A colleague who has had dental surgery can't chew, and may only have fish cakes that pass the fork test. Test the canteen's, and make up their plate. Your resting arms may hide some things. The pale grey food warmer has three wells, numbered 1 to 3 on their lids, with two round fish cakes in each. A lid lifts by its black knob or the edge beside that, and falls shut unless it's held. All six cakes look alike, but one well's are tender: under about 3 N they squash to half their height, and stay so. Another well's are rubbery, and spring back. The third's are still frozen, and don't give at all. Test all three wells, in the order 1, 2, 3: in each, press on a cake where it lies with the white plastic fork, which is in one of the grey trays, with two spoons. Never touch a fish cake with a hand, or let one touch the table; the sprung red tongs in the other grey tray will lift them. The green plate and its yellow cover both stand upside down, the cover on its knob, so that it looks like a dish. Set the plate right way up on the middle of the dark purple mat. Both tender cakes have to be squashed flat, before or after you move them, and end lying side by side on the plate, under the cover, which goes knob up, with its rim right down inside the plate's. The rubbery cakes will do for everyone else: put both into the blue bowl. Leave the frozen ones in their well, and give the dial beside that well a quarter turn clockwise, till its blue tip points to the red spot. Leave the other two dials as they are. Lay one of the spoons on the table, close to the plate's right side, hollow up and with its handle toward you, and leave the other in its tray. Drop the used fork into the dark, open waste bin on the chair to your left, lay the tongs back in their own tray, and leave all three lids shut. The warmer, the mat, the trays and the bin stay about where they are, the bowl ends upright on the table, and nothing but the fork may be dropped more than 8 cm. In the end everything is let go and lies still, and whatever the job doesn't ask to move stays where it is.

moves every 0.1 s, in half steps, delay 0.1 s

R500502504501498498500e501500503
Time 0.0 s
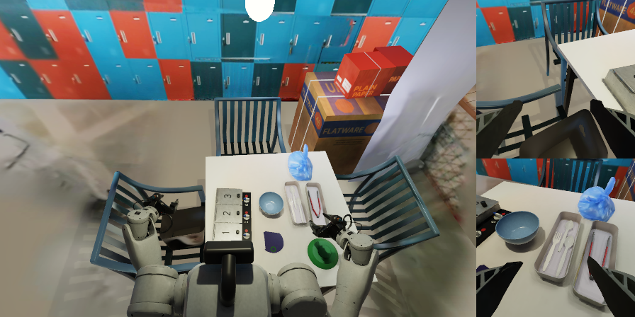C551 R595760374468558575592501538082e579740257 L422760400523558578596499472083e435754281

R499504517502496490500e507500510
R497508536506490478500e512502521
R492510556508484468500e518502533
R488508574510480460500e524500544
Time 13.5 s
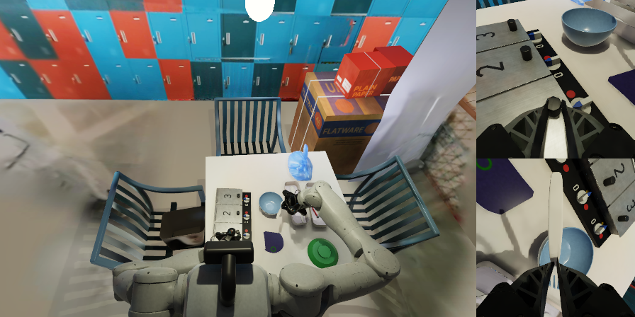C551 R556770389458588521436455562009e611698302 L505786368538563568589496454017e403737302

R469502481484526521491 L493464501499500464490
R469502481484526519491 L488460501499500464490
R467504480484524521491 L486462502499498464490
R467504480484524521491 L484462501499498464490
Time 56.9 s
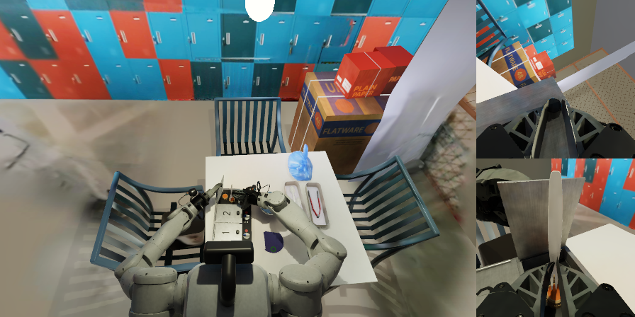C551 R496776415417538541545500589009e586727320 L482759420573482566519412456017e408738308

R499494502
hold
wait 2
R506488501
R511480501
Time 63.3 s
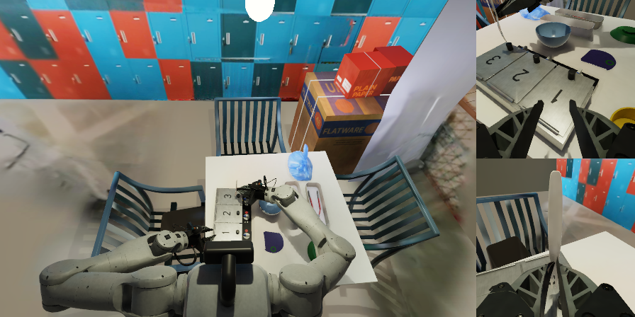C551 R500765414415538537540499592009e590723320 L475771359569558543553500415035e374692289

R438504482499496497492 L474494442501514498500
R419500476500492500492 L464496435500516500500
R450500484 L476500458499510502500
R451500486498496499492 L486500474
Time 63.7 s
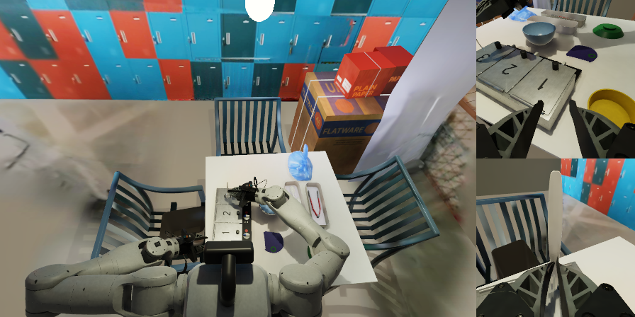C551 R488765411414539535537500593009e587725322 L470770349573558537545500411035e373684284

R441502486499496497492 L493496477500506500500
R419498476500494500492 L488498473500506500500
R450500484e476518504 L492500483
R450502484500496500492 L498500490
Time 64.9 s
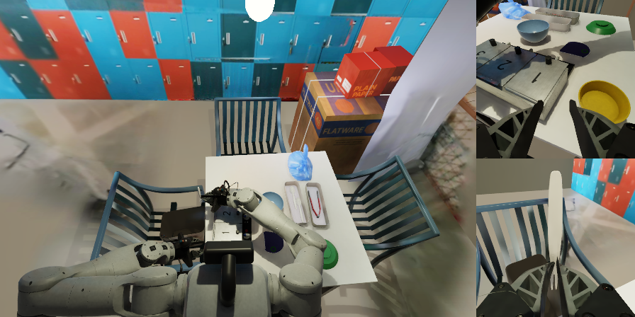C551 R455765402413541528531500595009e569731329 L468769345574558535543500410035e373680282

R442504486501496498492
R428500480500494500492
R455504488
R465504490499498497492
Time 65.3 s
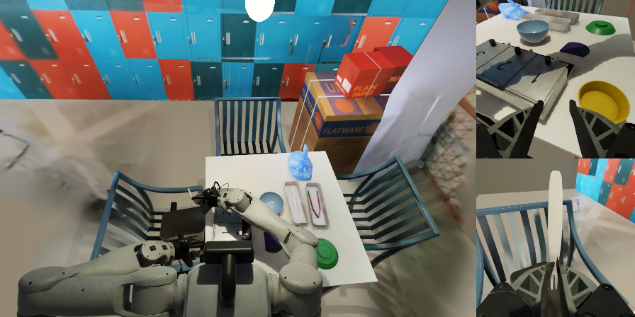C551 R444765400412541526528500596009e563732331 L468769345574558535543500410035e373680282

R465504490
R463500489501496498492
R470502493
R478502496e477508498
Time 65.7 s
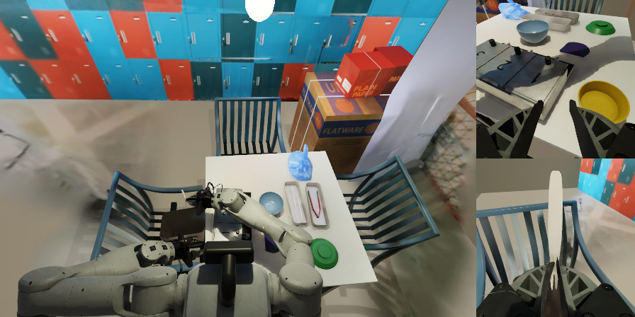C551 R438765399412542524527500596009e558732332 L468769345574558535543500410035e373680282

R481502493e480510495
R485504493
R486504496
R486504496
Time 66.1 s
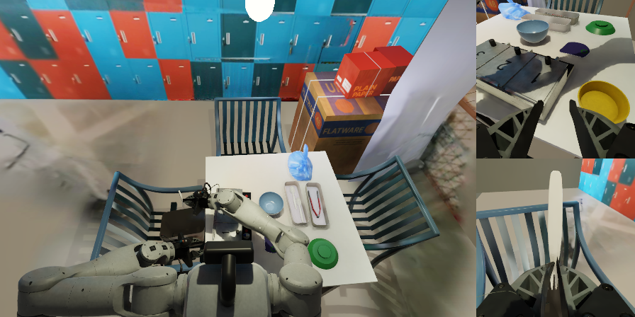C551 R435765398412542524527500596009e556733332 L469769345574558535543500410035e373680282

R487504494498498499492
R489504495
R490502498
R493502497500500500532
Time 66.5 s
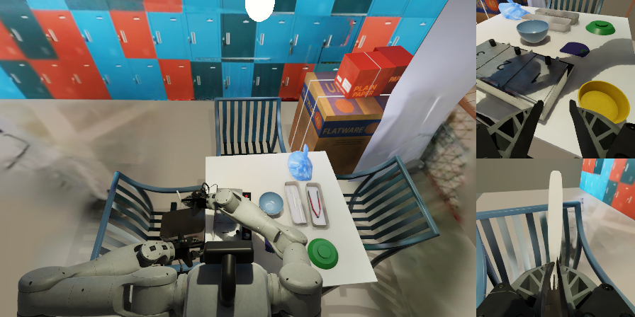C551 R433765397412542523526500597009e554733333 L468769345574558535543500410035e373680282

R496504498500500500532
R497504497500500500524
R497504497501498498506
R497502497
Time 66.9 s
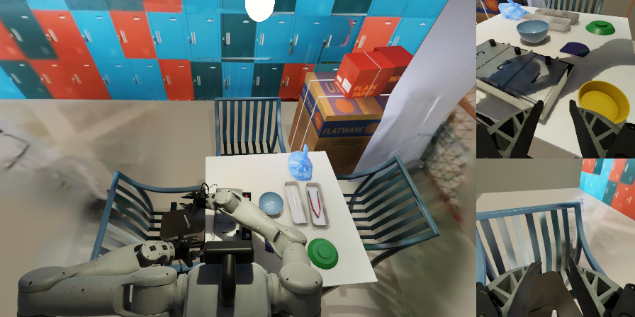C551 R433765397412542523526500597039e554733333 L469769345574558535543500410035e373680282

hold
hold
R497502497
hold
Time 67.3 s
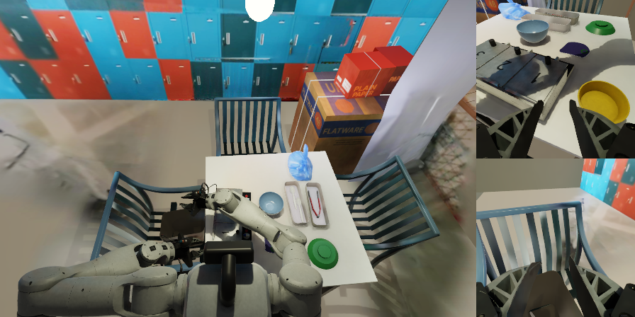C551 R433765397412542523525500597039e554733333 L469769345574558535543500410035e373680282

hold
hold
R513502501499500497500
R526504506499500493500
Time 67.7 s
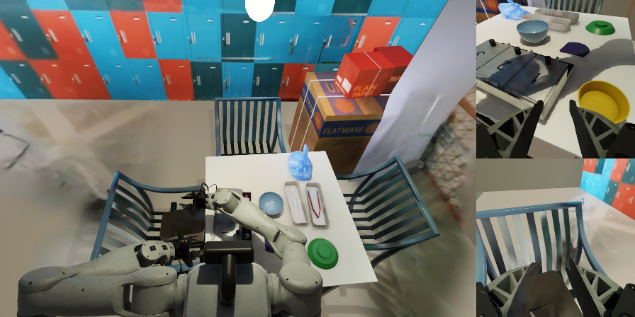C551 R433765397413543523525500597039e555732333 L469769345574558535543500410035e373680282

R551504513498498486500
R566502515498496481500
R560502517499496484500
R559502514499496484500
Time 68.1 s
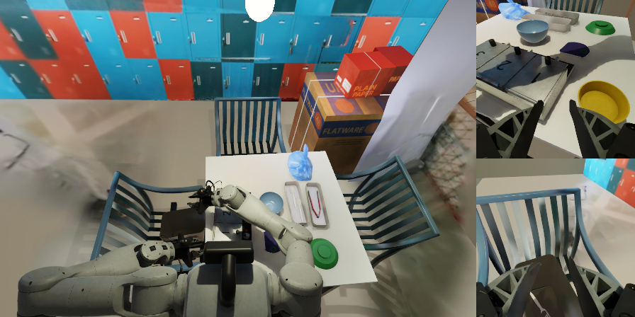C551 R444767399418553520523499597039e560729335 L469769345574558535543500410035e373680282

R568506514498496481500
R575504519498496481500
R573504518496496480500
R575504519497496479500
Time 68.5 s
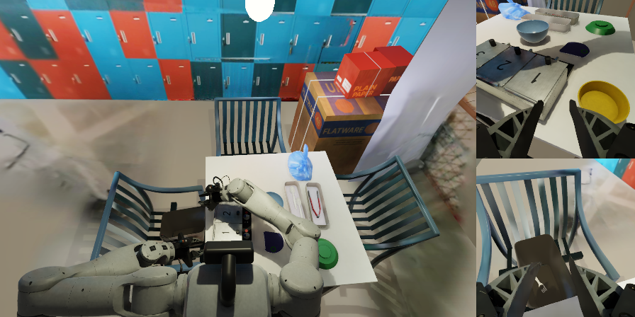C551 R458768401425564515519499598039e567722338 L469769345574558535543500410035e373680282

R576506522499496479500
R576506522499496479500
R577508520497496479500
R577506520499498479500e516474508
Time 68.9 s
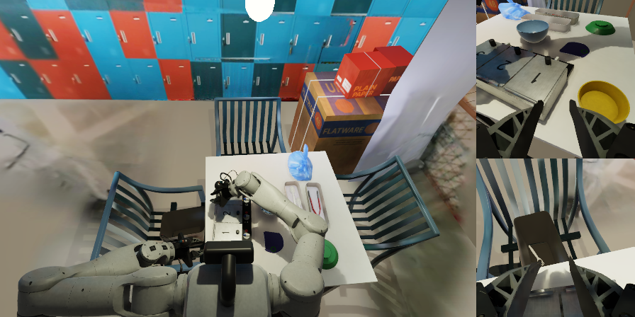C551 R471769404433574511515499599039e571716340 L469769345574558535543500410035e373680282

R577506520499498479500e515476505
R575504519496496480500
R576504522497496479500
R578508523499498479500
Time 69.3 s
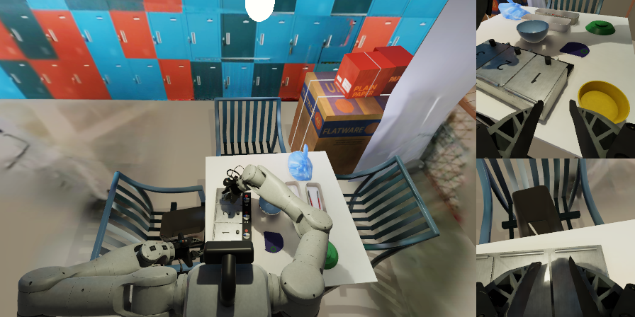C551 R488771408446584507512499599039e574710342 L469769345574558535543500410035e373680282

R577512520499496479500
R577514520497496479500
R571518522499496479500
R569524523499496479500
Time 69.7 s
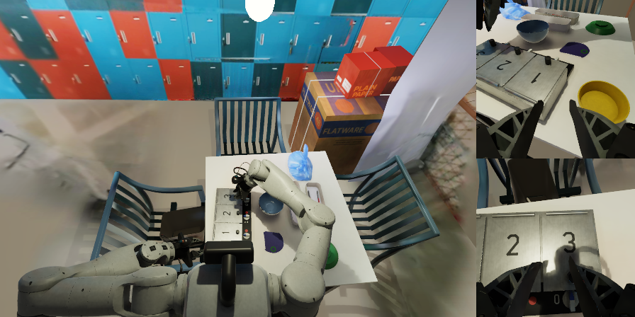C551 R503774412459591504508499600039e574704344 L469769345574558535543500410035e373680282

R560526517498496481500
R541516512499498488500
R531516510500498491495
R526520510501496489495
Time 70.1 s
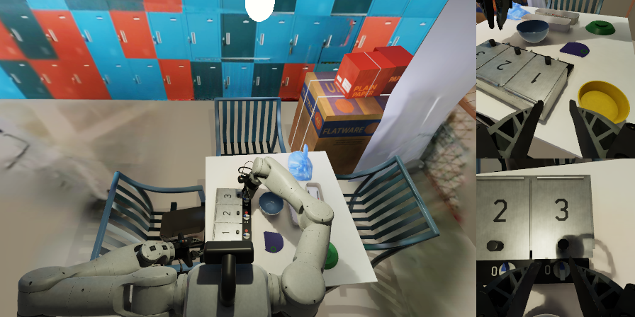C551 R512779414468595502506500600037e573702345 L469769345574558535543500410035e373680282

R526520510500498491500
R521514507499498493500
R519512507499498493500
R514510504
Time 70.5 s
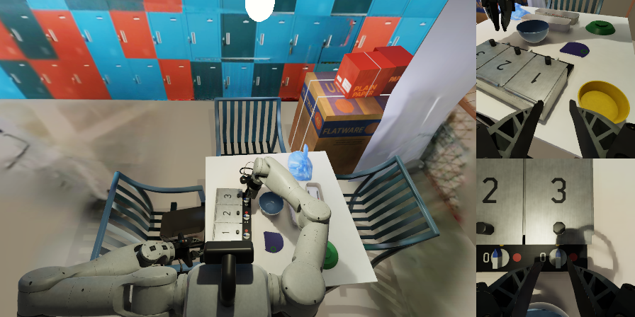C551 R516782415473596501504500600034e571702346 L469769345574558535543500410035e373680282

R512508503500500496500
R512506503
R509506504
R509506504501498498500
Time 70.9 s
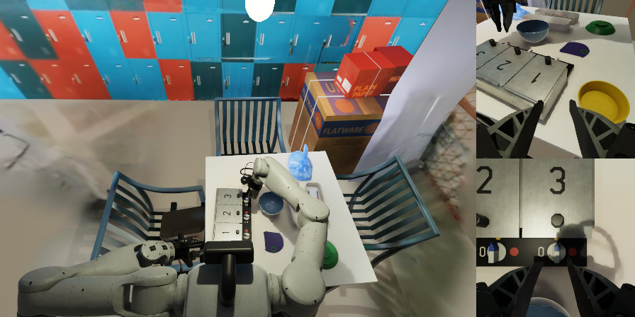C551 R519783416476597501504500600034e570702347 L469769345574558535543500410035e373680282

R510506502
R506506501499498497500
R504504502
hold
